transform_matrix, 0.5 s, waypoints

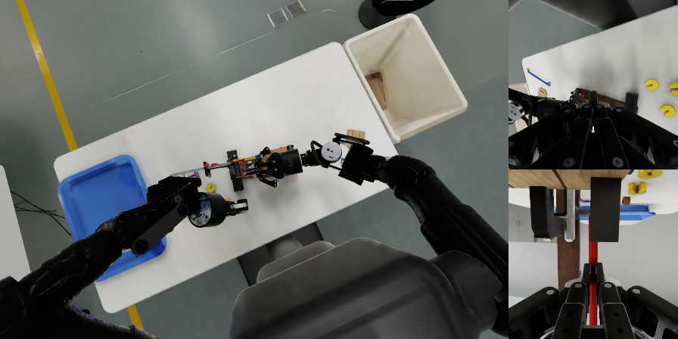R 323 39 129, 13 96 -23, -99 13 -2, 8. L 223 87 237, -19 -48 -86, 10 86 -50, 0. Camera 235 51 926, 11 -4 -99, -33 -94 0
right matrix: -0.012 -0.992 0.129 0.323 -0.231 0.128 0.964 0.039 -0.973 -0.018 -0.231 0.129; gripper: 0.008
left matrix: -0.977 0.102 -0.187 0.223 0.181 0.860 -0.478 0.087 0.112 -0.501 -0.858 0.237; gripper: 0.000

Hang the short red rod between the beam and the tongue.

right matrix: 0.112 -0.981 0.161 0.335 -0.243 0.130 0.961 0.037 -0.963 -0.147 -0.224 0.127; gripper: 0.000
left matrix: -0.977 0.102 -0.185 0.223 0.181 0.860 -0.477 0.087 0.111 -0.500 -0.859 0.237
